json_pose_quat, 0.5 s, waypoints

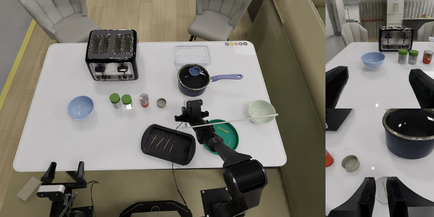R 438 -189 107, 80 19 -58, 16 -98 -10, 13. L 186 296 185, 100 -1 -7, -1 -100 -5, 82. Camera 5 -46 975, 45 -3 -89, -6 -100 1
{"right": {"position": [0.438, -0.189, 0.107], "rotation": [0.080, -0.886, -0.050, -0.454], "gripper": 0.013}, "left": {"position": [0.186, 0.296, 0.185], "rotation": [0.012, -0.731, 0.021, -0.682], "gripper": 0.082}}

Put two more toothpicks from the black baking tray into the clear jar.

{"right": {"position": [0.382, -0.155, 0.093], "rotation": [0.116, -0.956, 0.059, -0.264], "gripper": 0.040}}
